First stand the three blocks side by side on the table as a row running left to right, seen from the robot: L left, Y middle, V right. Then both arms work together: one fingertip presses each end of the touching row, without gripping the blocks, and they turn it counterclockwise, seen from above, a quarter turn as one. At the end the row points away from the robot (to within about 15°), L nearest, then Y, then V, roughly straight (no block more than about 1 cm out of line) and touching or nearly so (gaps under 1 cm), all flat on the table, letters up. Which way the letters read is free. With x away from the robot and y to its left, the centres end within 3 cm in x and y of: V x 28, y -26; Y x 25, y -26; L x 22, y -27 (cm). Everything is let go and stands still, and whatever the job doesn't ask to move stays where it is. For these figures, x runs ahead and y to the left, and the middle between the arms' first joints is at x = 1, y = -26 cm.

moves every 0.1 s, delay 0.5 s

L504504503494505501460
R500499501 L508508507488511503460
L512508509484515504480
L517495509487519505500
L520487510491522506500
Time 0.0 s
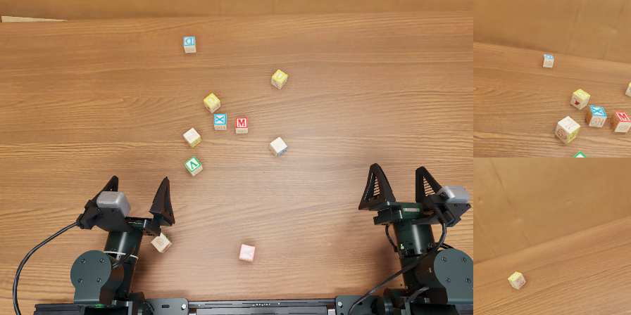C571 R573649297495501600594534504098 L457657294511510599598482491098

L519487511491522507500
L518491511490522509500
L517491512491522509500
L515490514492522510500
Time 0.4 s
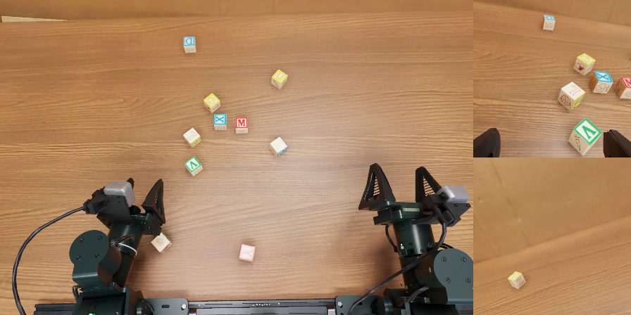C571 R573649297495501600594534504098 L458666296519533593597481487057

L515491515493522511500
L515491516494522512500
L515491517495522512500
L514493517495521513500
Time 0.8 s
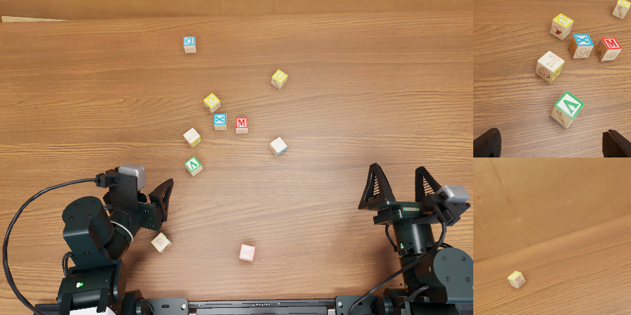C571 R573649297495502600594534504098 L463670298534552579594482472057

L512493519496520514500
L510497519496519515500
L508499519496519516500
L506501518496519517500
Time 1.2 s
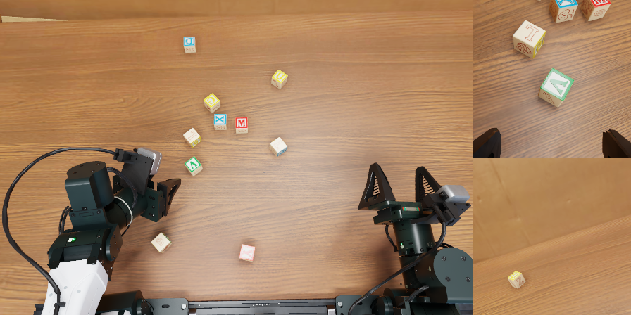C571 R573649297495502600594534504098 L467674300542569559589484456057

L505502519496519517500
L504503519498518517500
L504504518499517516500
L502501515500513513500
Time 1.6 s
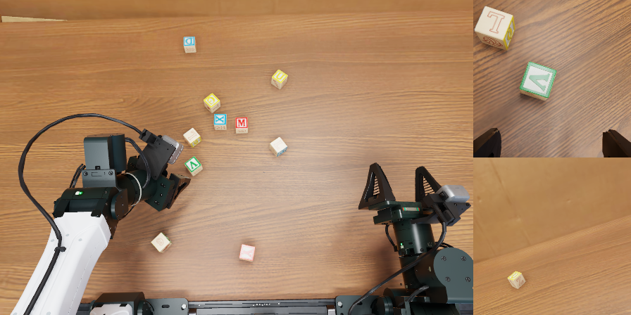C571 R573649297495502600594534504098 L471677302542582539579488440057

L501500514502509509500
L501499514503505506500
L502500512502504504500
L503500513502503503500
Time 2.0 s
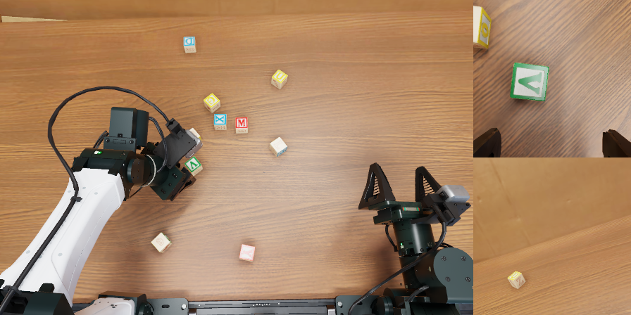C571 R573649297495502600594534504098 L473681304534591523568493427057

L504499514503503502500
L504497515504503501500
L503494515504502500500
L503493514504502500500
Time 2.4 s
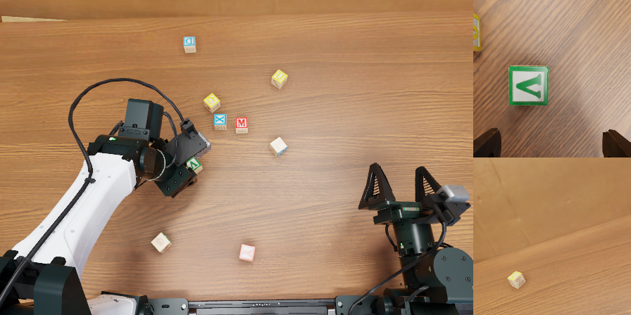C571 R573649297495502600594534504098 L474684305528594519563497422057

L503492514504501500500
L503492513504501500500
L503491514504501499500
L503491514504501499500
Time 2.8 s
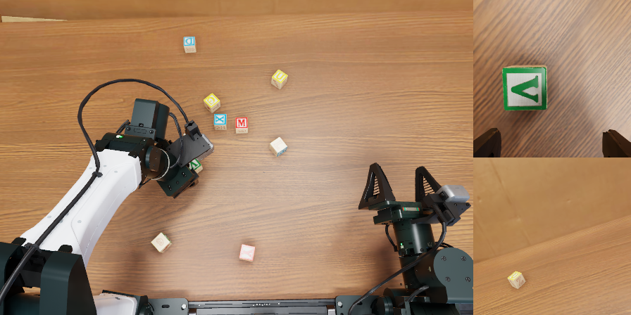C571 R573649297495502600594534504098 L474686305526595517561497421057

L503491514504501499500
L503491513504501499500
L503492513504501499500
L503492513504501499500
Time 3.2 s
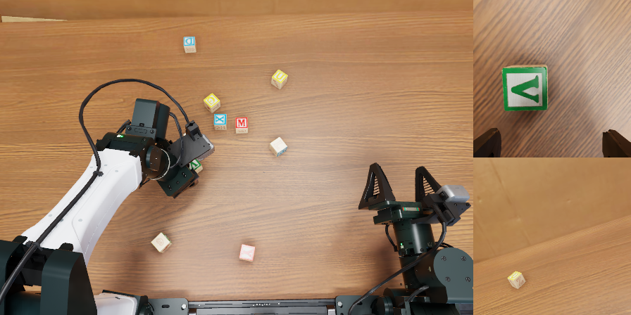C571 R573649297495502600594534504098 L474686305526595517561498420057

L503492513504501499500
L503492513504500499500
L503492513504500499500
L503493510
L503494509
L502494509
L502494509
L502494509
L502494509
L502494509
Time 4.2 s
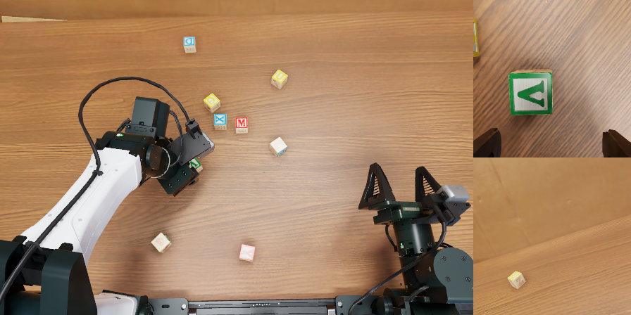C571 R573649297495502600594534504098 L474685306526595518560499420057

L502495507
L502498503
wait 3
L500515499497500500495
L500530496494499501495
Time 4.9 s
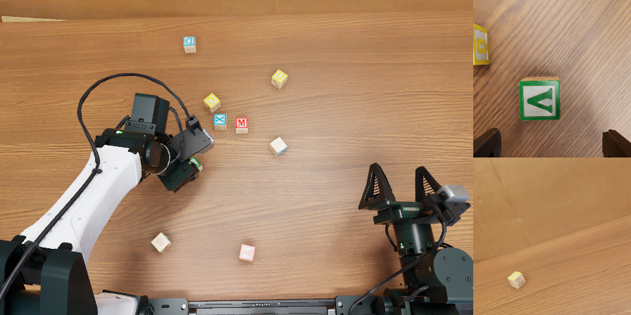C571 R573649297495502600594534504098 L474684308526594520560500420057

L499529493493499501500
L500529491494498501500
L501529492495498501500
L502531490495498501500
L502529488495498501500
L501521488496498501500
